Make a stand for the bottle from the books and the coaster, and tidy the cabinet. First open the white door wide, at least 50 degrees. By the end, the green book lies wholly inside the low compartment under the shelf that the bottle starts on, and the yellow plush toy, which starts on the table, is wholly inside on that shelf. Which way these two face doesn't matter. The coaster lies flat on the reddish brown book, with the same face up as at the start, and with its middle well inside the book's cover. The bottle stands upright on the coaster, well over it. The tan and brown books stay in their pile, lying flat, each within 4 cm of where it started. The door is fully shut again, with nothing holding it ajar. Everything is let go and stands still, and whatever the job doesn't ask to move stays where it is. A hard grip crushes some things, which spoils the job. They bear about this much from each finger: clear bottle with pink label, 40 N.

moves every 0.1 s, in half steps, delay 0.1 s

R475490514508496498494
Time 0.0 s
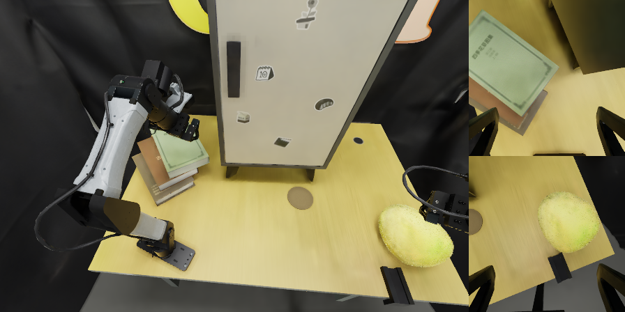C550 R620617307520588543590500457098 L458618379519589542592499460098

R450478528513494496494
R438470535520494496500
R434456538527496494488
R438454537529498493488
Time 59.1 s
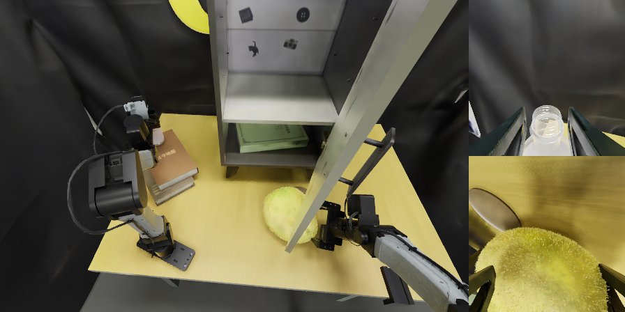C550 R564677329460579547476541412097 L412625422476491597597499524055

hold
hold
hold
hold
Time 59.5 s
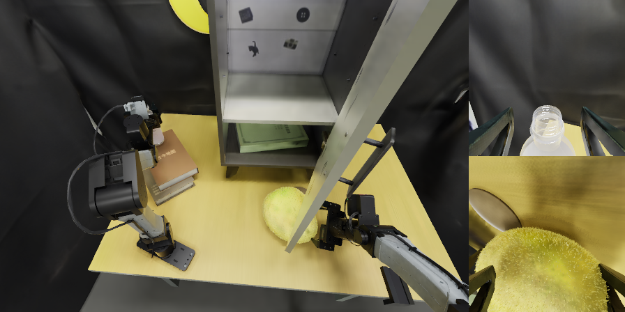C550 R564677329460579547476541412097 L412625422476491597597499524068

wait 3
L505502482
L509504462
L513504440
L517486426
L538478430508508512500
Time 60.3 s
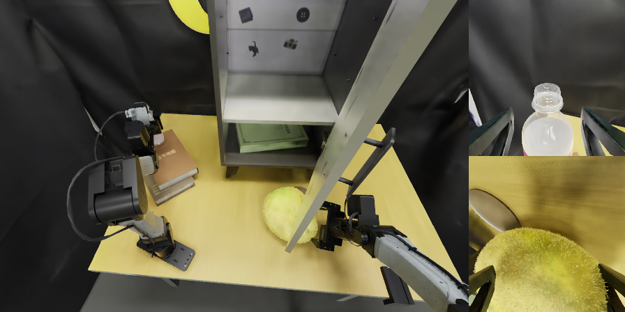C550 R564677329460579547476541412097 L413628417476493597597499524068

L557484441508518520500
L575494450507526529510
L586492453508532535510
L573482466511528530505
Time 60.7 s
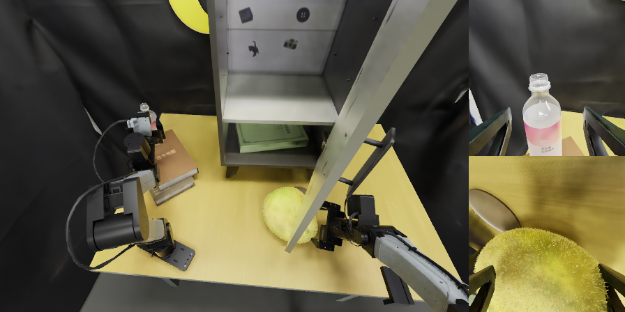C550 R564677329460579547476541412097 L419629407483490598598506518075

L575474465514528531500
L580476461514530533500
L569482467512526528500
L573482464514528531507
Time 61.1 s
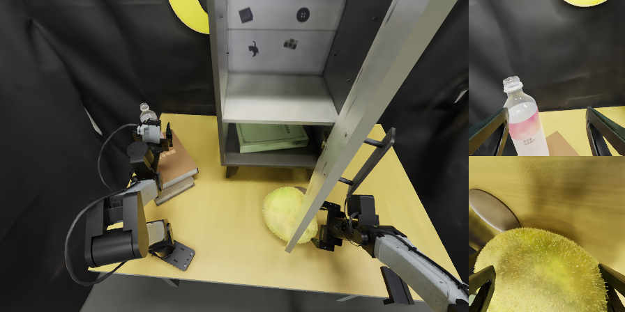C550 R564677329460579547476541412097 L430628401498486599598519505078

L578484462514530533507
L566488468512524528500
L572488462515526529500
L576490461516528531500
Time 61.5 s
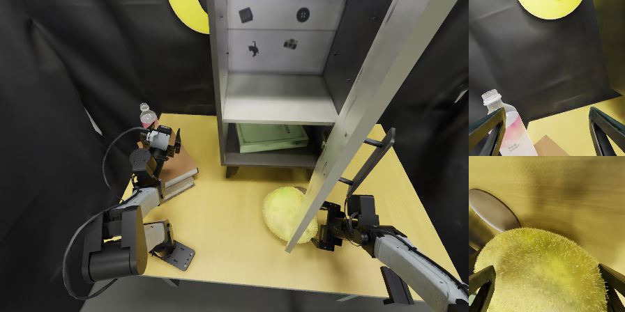C550 R564677329460579547476541412097 L439628397513482598595532494084

L589496450517534535506
L593494447518536539506
L591498448518536539500
L591504450518536539500
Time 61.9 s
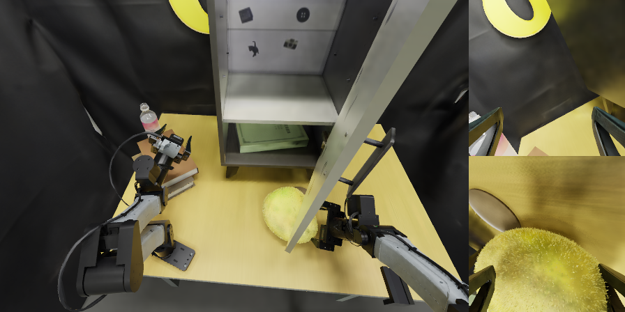C550 R564677329460579547476541412097 L451628390531479593586547482090

L588516453514536540509
L588524453511536538509
L584526452511536538505
L585530449511536538500
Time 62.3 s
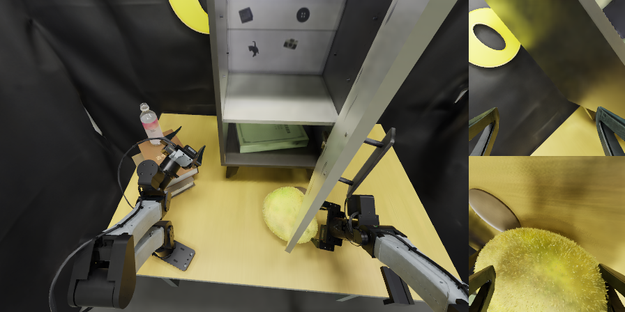C550 R564677329460579547476541412097 L465628383552478583572564472098

L581534451511536538500
L581536449511536538500
L577540450513536536500
L576542448513536536500
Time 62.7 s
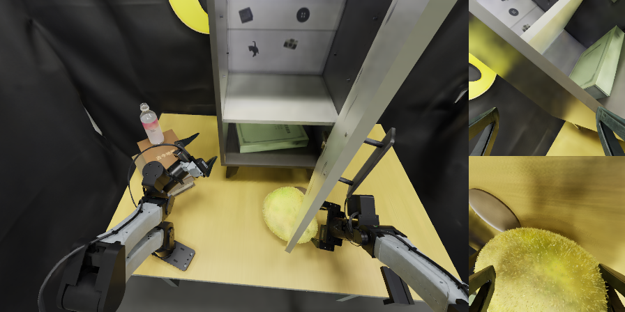C550 R564677329460579547476541412097 L477631375570483569553578466098

L574544447517536535500
L573546445519536534500
L572552449519534534500
L571560452519534534500
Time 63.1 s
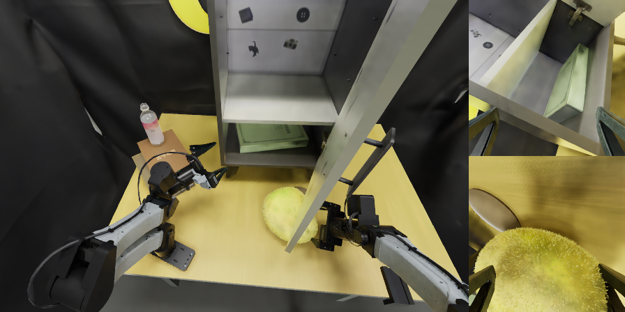C550 R564677329460579547476541412097 L489635367584489553533588466098

L550546464514524525500
L546544465515524523500
L549542460519526521500
L545534462518524518500
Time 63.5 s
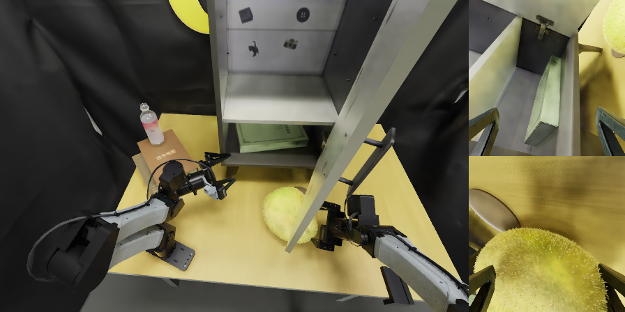C550 R564677329460579547476541412097 L498644362591500540515593466098

L546538457522526518500
L545540455524526518500
L542530458523524514500
L541536456523524514500
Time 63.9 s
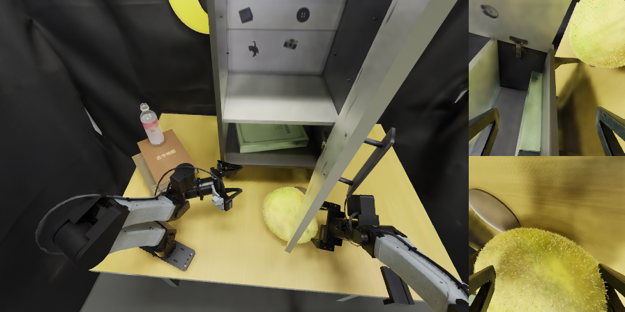C550 R564677329460579547476541412097 L506653356596509527499596471098

L543540456525524513500
L539538457522524512500
L540540459524522511500
L540534461526522511500
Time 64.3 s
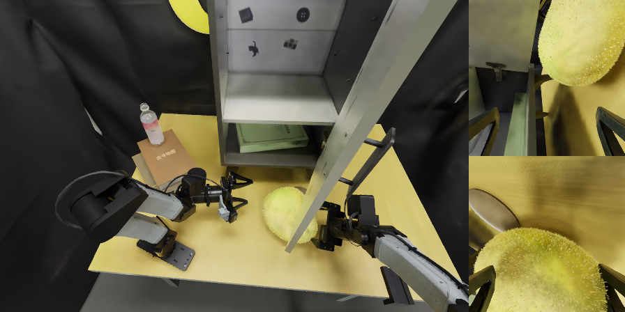C550 R564677329460579547476541412097 L512662349598517514487597478098

L542534458526522509500
L530516476520514504500
L530504487519510501500
L530498489518510499500
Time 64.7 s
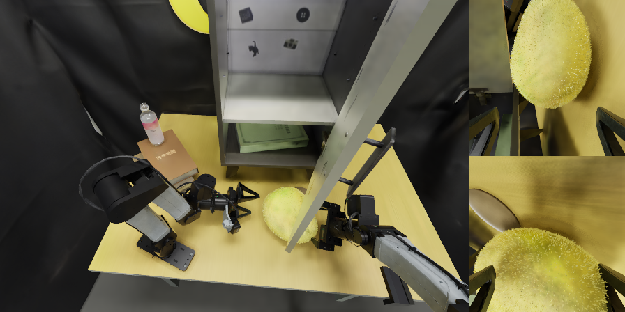C550 R564677329460579547476541412097 L516670342597524505477596487098

L533502486516512499500
L527506486515510502500
L524502489513508500500
L522500491510508499500
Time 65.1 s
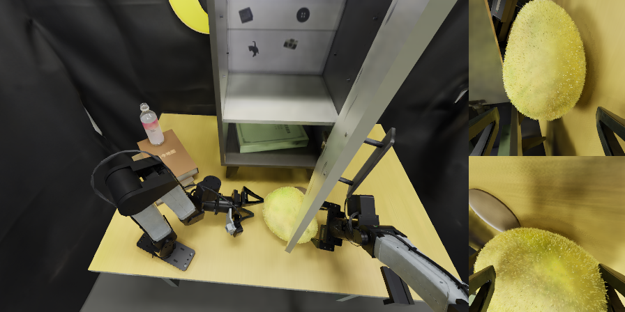C550 R564677329460579547476541412097 L519672339597526501474596493098

L523500493508506500500
L520502492508506500500
L520500490508506500500
L519500492508506500500
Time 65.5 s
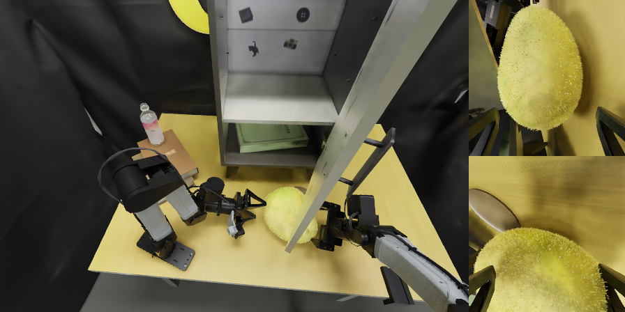C550 R564677329460579547476541412097 L521674338596527499473596496098

L515496495506504498500
L514492498505502496500
L512492498
L510492499
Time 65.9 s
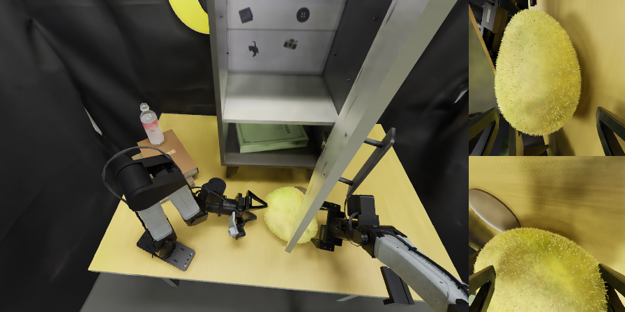C550 R564677329460579547476541412097 L522675337596528498472596499098

L510492499
L510492499
L508492500
L506496500
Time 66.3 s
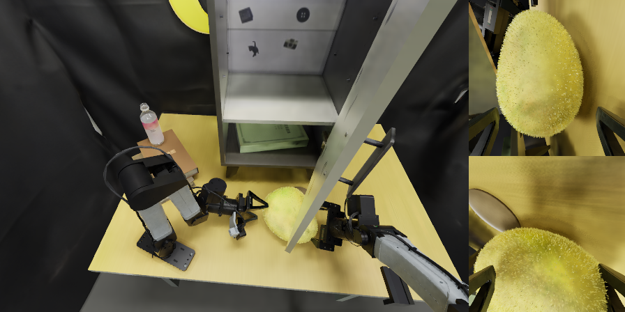C550 R564677329460579547476541412097 L523674337596527498473596500098

hold
hold
hold
hold
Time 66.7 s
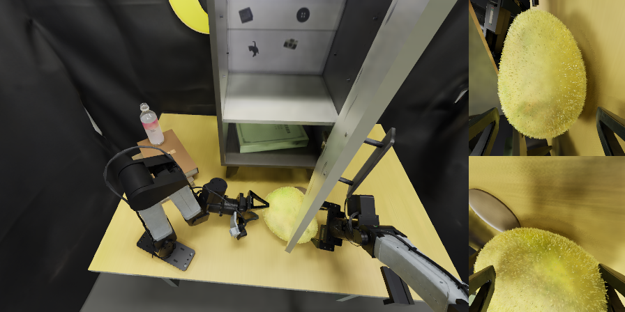C550 R564677329460579547476541412097 L523674337596527498473596500098

L518508497499500496500
L538516493499500490500
L548514494499500490500
L548496500500498487500
L543482504499496490500
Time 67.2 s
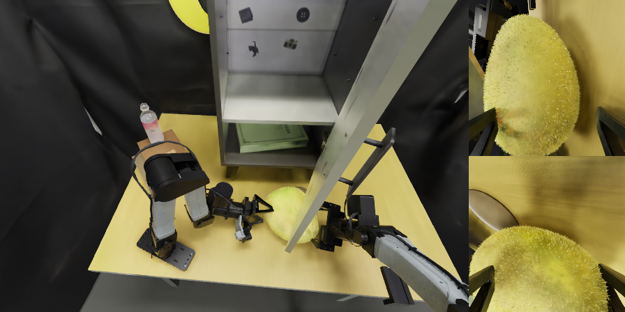C550 R564678328460579547476540412097 L529678336597525496475597501098

R499498504 L539490503496496495500
R499498504 L534496502496496499500
R499498504 L530500503494496502500
R497496503 L525492501494496502500
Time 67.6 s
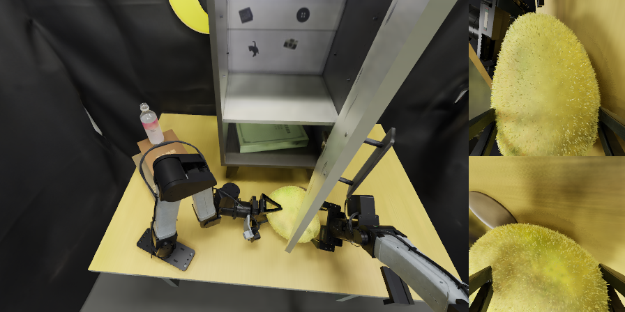C550 R565678328461579547476540412097 L535676336598521497479598502098

R494496502 L519486501
R492496502 L515478500
R492496500 L515470500
R492496500 L512472498
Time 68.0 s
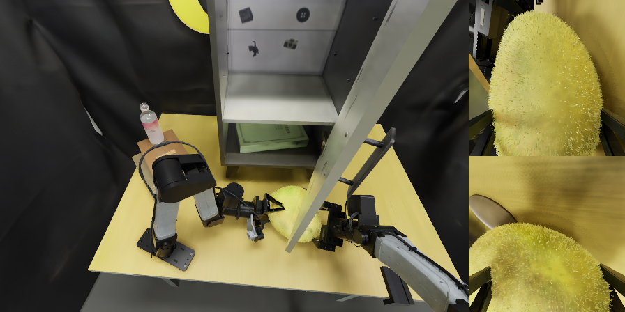C550 R565678329462580547475540412097 L537676336597523498477597501098

R492496500 L510472499
R492496500 L510474499498502494495
R492496500 L510472499500502492495
R494496500 L510472499500502492491
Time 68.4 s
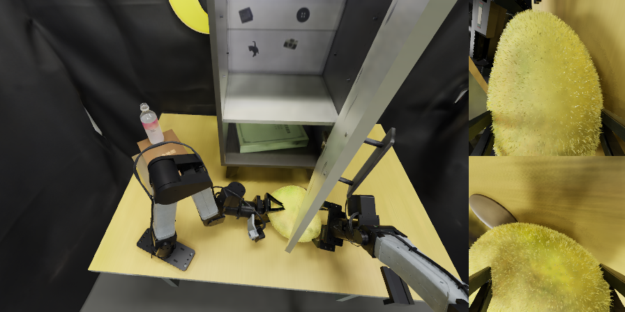C550 R565678329462580547475541412097 L538676336597525498475597500096

R494498500 L510470499500502492491
R494498500 L510472499500502492491
R494498500 L508472500502502491495
R496498499 L508474500502502491495
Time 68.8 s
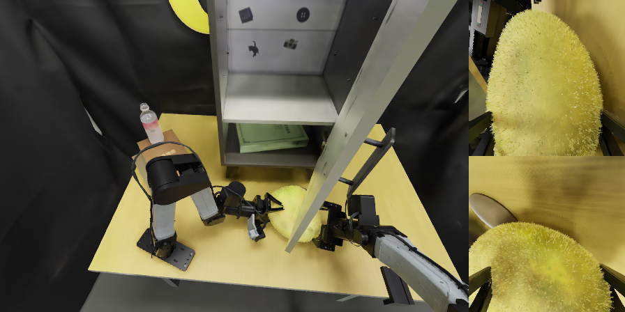C550 R565678329462579548475541412097 L538676336597526498474597499095

R496498499 L492480500503502491495
R496498499 L475488499503502491506
R496498499 L457494502505502490500
L442498503506504492500
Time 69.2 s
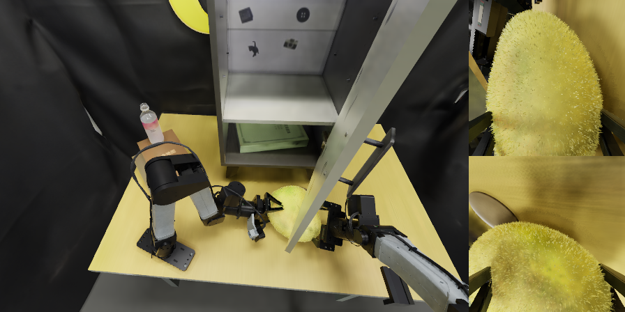C550 R564677329460579547476541412097 L537676336597526498474597498095

R507502502 L432494518507504494500
R518506503498506492500 L429492534507502496500
R525506505499508490500 L423490544506500498500
R525506505499508490500 L421500536
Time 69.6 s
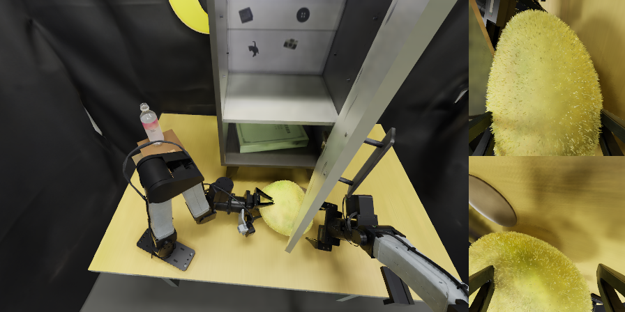C550 R561677328456577546478540411097 L529672341598520499480598499095

R520506504498508492500 L421504522498506509500
R514504504498506494500 L424504510495508512500
R511502503 L429496500492508515500
R507502502 L431496493489508518500
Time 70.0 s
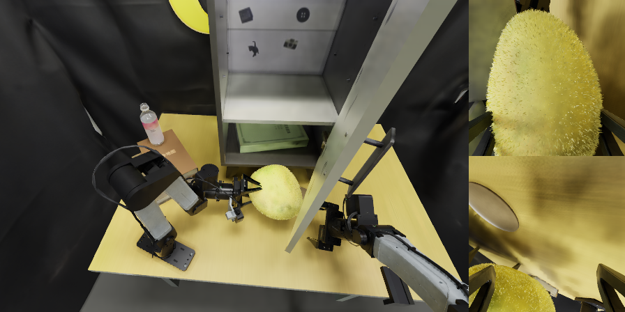C550 R563677329459579547478541412097 L520662350599514502486599506095

R504502499 L443486486483508520500
L458474485481506520500
L468462484477504521500
L471462486475502522500
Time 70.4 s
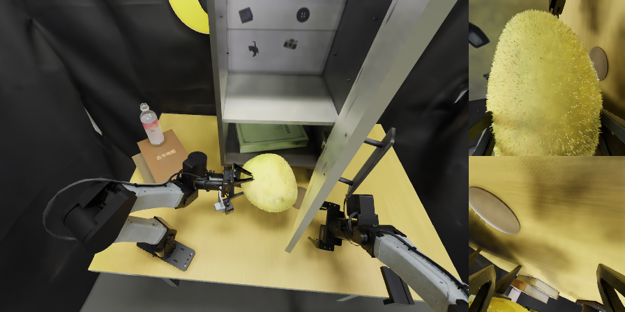C550 R564677329460579547477541412097 L513647350599512500488599511095

L474502491474500525500
L479544494472500525500
L485572498472498525500
L487572500475498520500
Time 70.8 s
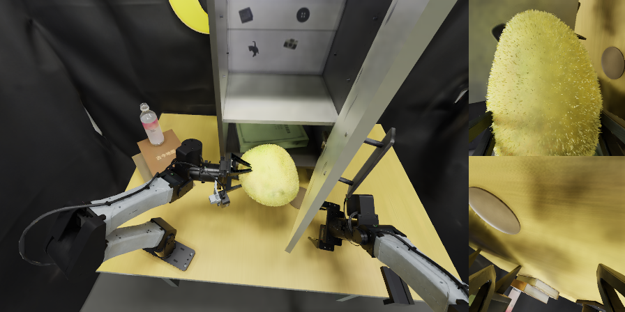C550 R564677329460579547477541412097 L511636348599513498487598512095

L489558503482498516500
L490552503483498513500
L492546500487498512500
L494532495490500509500
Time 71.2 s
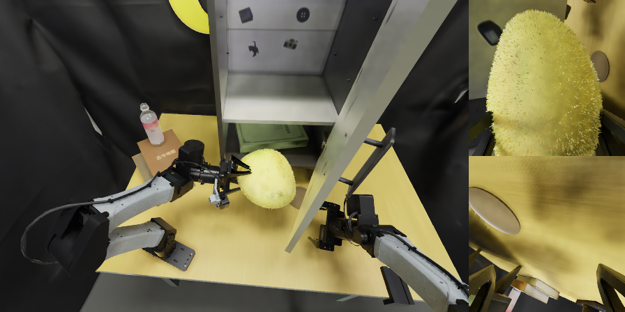C550 R564677329460579547477541412097 L510641349598519498481598504095

L495520497495500504500
L498510499
L500504500
L502498499
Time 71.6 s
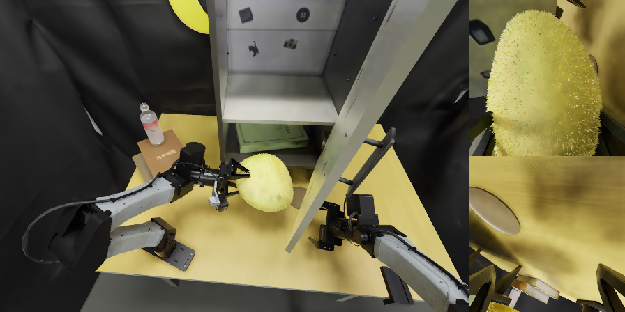C550 R564677329460579547477541412097 L510645348597523497477597500095

L502494499
L502494499
L502492499
L502494499
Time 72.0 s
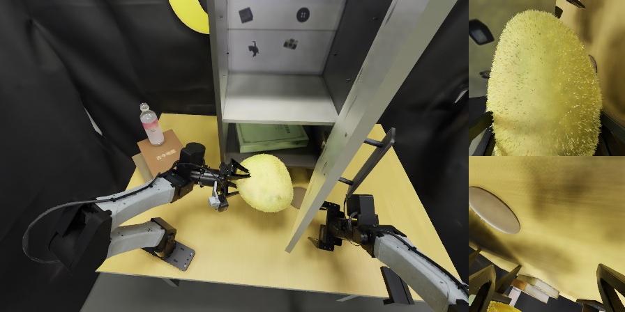C550 R564677329460579547477541412097 L510645348597522497478597500095

L500496500
hold
hold
hold
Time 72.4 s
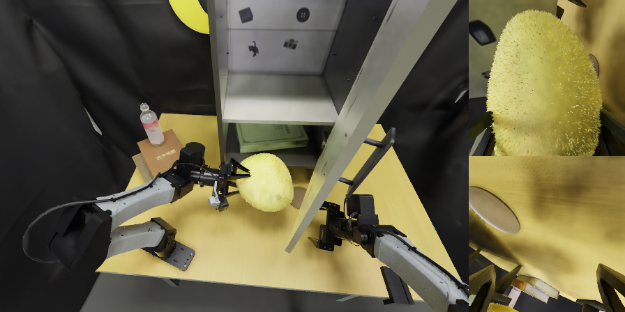C550 R564677329460579547477541412097 L510645348598522497478598501094

hold
R503492497507494494491 L496470501498494501500
R505484494513488488491 L493440504500488500500
R507478489516486483495 L490420507500486500500
R509472487519482480489 L493404511502482501500
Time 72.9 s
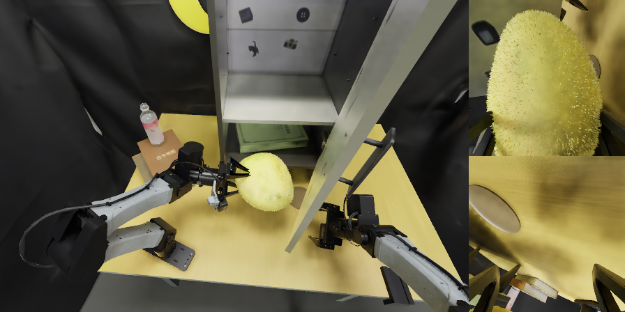C550 R564677329460579547478542412089 L509643348598521498478598500094

R512474484520480475489 L493410511497480505500
R511478480519478473494 L492418509492476507500
R509490483515484479500 L493448506492482507500
R509490481515484479490 L497446503492482507500
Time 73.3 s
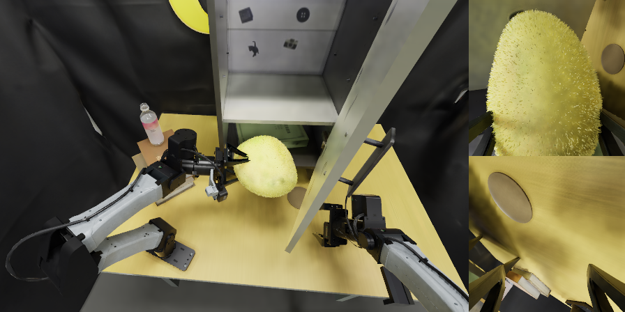C550 R565671328462576553490553416079 L508625349598518506481598502094

R511490480514482477490 L499440502492480507500
R510484478517480474494 L501416502495478506500
R509488483515484479500 L497430505499480502500
R507490483515484479489 L497432509499478502500
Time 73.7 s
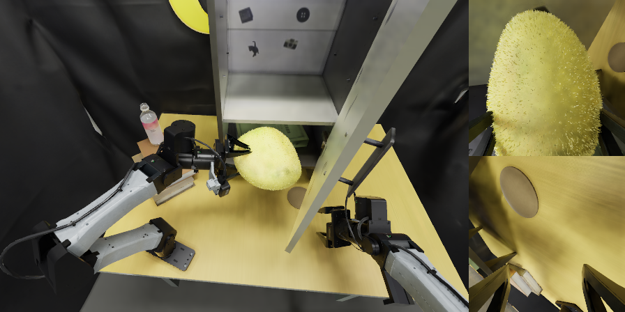C550 R566667326464575556501560420069 L509615348597520511480598499094

R507490483514482477490 L498436515495476506500
R507486483517480474494 L501418516497476503500
R506490486515484479500 L499432517499480502500
R506488486516484478489 L502440529499474502500
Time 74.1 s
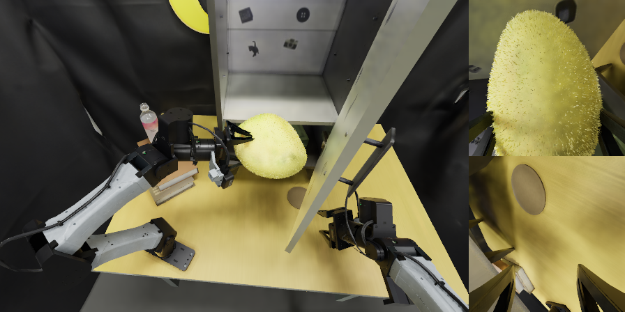C550 R566665325465574558510564424059 L509605348596520517480598497094

R506490486516482478490 L508444539497470503500
R506484484520480475495 L512428548499468502500
R505488488515484479500 L506440542500472500500
R505488488515482479489 L508452554500468500500
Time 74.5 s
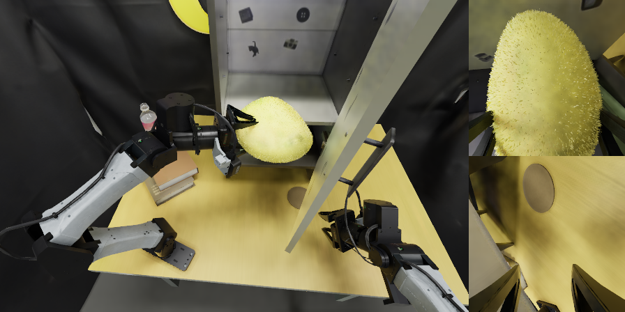C550 R567661324466571562522570432049 L512594353594520527481598494094

R504488486516480476490 L508458562501464502500
R504482486520478475494 L513448571502460499500
R504474486524478474489 L517450585502456499500
R504474486524476474490 L515460592502454499500
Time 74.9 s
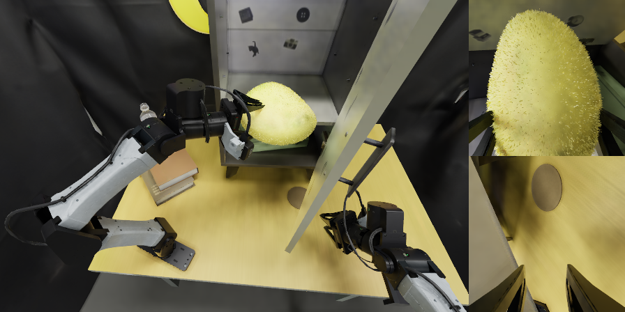C550 R567658322466569564534573440037 L515589362589522539480598490094

R505478488522478475495 L512466588502456499500
R505478488521478473489 L511472593504456499500
R500476487524476474489 L511470593505454496500
R501474489524476474494 L511466586507456496500
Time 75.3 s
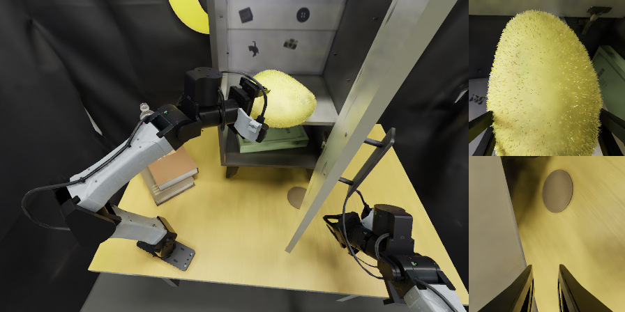C550 R567654321467566568547574451022 L519589375580526554480597484094

R499470490525474474490 L512462590510456493500
R497470490525474474490 L509456593512454490500
R495472491524476476494 L507452586514456490500
R495464491528474475500 L506456588514454490500
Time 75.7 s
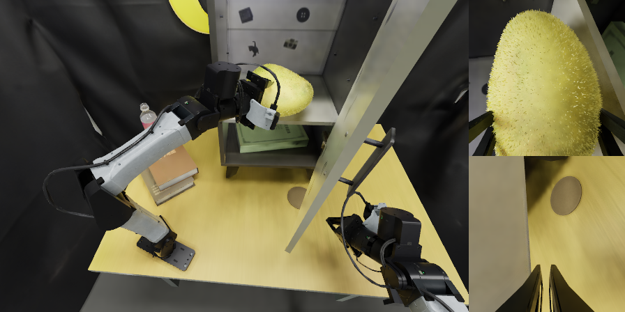C550 R567650319466562571559572465010 L523591388569529567480596479094

R495460489529472472500 L504460591514454490500
R496466493525476478500 L501460573513460488500
R491460492528472475500 L500472554512470490500
R491454492531470472500 L494480537512478490500
